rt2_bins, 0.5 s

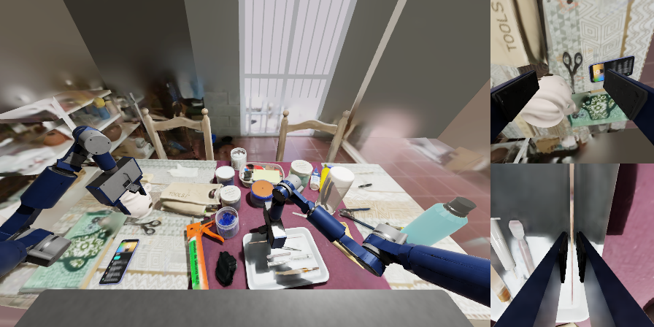R 444 -111 23, 0 0 -100, 99 12 0, 10. L 508 440 197, 1 0 -100, -99 16 -1, 86. Base. Camera 115 1 719, 78 0 -63, 0 -100 1

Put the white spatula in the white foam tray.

0 127 127 133 127 129 130 220 128 128 128 128 128 128 0 128 128 128
